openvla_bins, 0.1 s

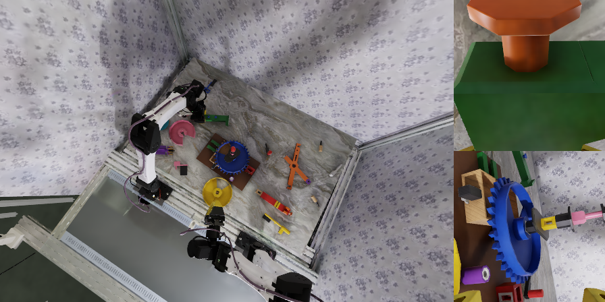R -50 231 754, 5 -91 42, 30 -39 -87, 49. L -128 -188 965, 29 25 92, 6 -97 24, 32. Camera 942, 0 -23 -97

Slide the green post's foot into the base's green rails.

128 128 128 128 128 128 136 128 128 128 128 127 128 0
